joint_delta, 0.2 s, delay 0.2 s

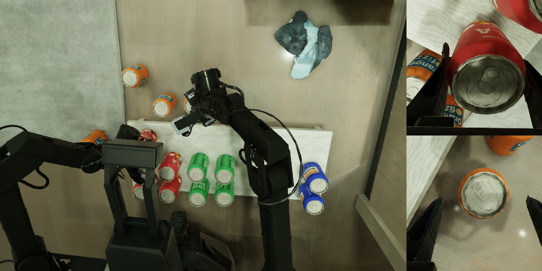R joints 35 108 -111 33 -5 -107, 348 -64 142, -26 43 -87, 85 53 0, 87. L joints -48 97 -55 -9 37 124, 211 107 165, -16 -8 -98, -52 85 1, 66. Camera 603 -185 1014, -37 10 -92, 3 -99 -11

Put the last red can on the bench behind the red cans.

R481549455496517490501 L500500503490502505523
